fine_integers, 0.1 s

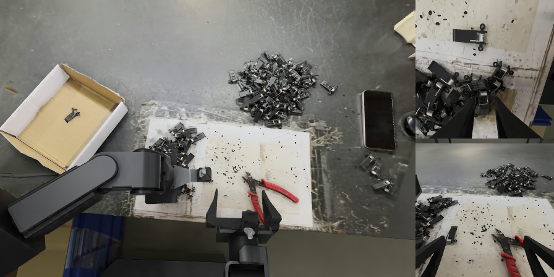R 439 -226 82, 93 0 -37, 0 -100 -1, 99. L 468 -75 37, 1 -18 -98, -100 -7 0, 25. Camera 408 -160 600, 29 1 -96, 3 -100 -1
43926,-22626,8206,-25954,93,-17581,9895,46808,-7459,3668,22040,-20567,1947,2477

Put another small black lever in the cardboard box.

43929,-22626,8213,-25950,93,-17587,9888,46733,-7542,3026,22099,-20446,2010,2570
